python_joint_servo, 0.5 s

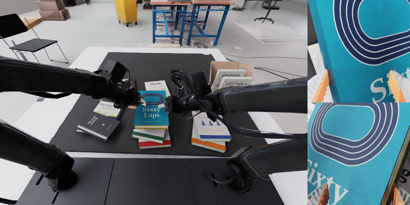R joints 36 74 31 0 -18 26, 265 -60 122, 44 63 -64, 36 -78 -52, 52. L joints -30 81 45 -16 17 -31, 277 55 124, 34 -56 -76, -21 -83 52, 51. Camera -132 -9 539, 72 0 -70, 0 -100 0
right.servo_j([0.626, 1.299, 0.549, 0.002, -0.319, 0.452])
right.gripper.move(0.052)
left.servo_j([-0.529, 1.408, 0.784, -0.271, 0.301, -0.548])
left.gripper.move(0.051)

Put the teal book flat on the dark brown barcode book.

right.servo_j([0.641, 1.482, 0.675, 0.142, -0.442, 0.451])
left.servo_j([-0.423, 1.489, 0.862, -0.230, 0.531, -0.438])
left.gripper.move(0.050)
